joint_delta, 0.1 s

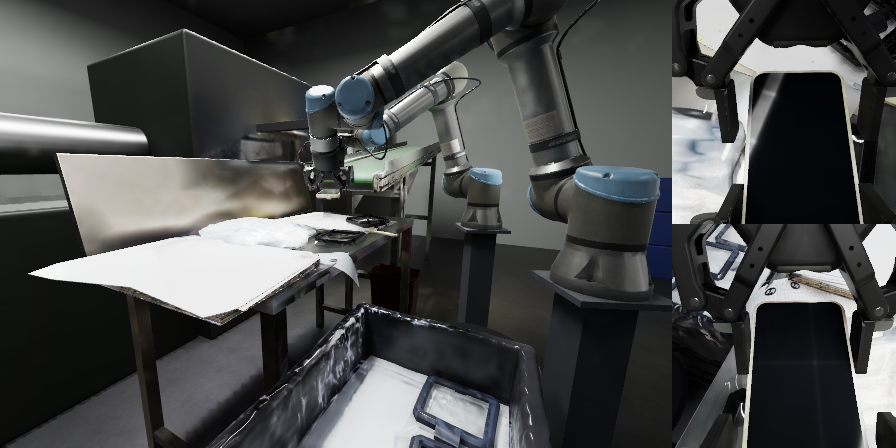R joints -68 -111 -103 -42 124 -65, 578 -58 164, 0 62 -79, 100 0 0, 87. L joints -93 -110 -100 -56 55 86, 578 -16 164, 0 -60 -80, -100 0 0, 71. Camera 452 901 238, 11 -98 -18, -99 -11 0

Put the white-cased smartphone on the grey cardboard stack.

R493508504482502491501 L513504495492499515459
